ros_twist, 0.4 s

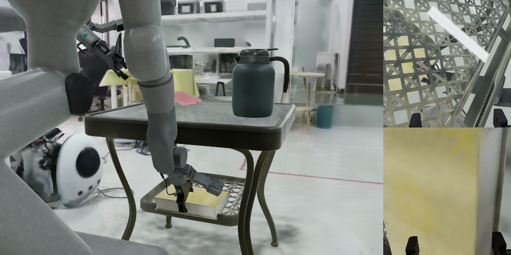R 340 -221 51, 65 3 -76, -76 2 -65, 70. L 340 3 483, 7 -76 -64, -72 -48 49, 70. Camera -695 -595 500, 93 32 -18, 33 -95 0

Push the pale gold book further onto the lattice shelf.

right_twist: {linear: {x: 0.031, y: -0.003, z: 0.039}, angular: {x: -0.01, y: -0.22, z: -0.04}}
right_gripper: {position: 0.070}
left_twist: {linear: {x: 0.000, y: 0.000, z: 0.000}, angular: {x: 0.00, y: 0.00, z: 0.00}}
left_gripper: {position: 0.070}
